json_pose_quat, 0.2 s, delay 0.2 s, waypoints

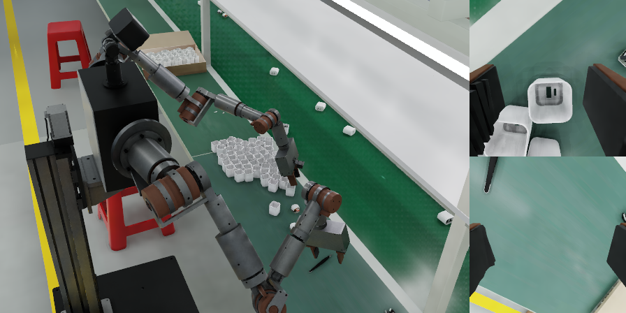R 462 -455 162, 30 -1 -95, 62 -76 20, 72. L 602 37 75, 26 -23 -94, -62 -79 2, 48. Camera -241 -1458 1342, 30 77 -56, 93 -37 0
{"right": {"position": [0.462, -0.455, 0.162], "rotation": [0.057, 0.928, 0.341, 0.140], "gripper": 0.072}, "left": {"position": [0.602, 0.037, 0.075], "rotation": [0.065, 0.931, -0.319, 0.164], "gripper": 0.048}}

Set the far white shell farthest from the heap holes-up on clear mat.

{"right": {"position": [0.464, -0.456, 0.163]}, "left": {"position": [0.598, 0.034, 0.062], "rotation": [0.074, 0.932, -0.317, 0.163]}}
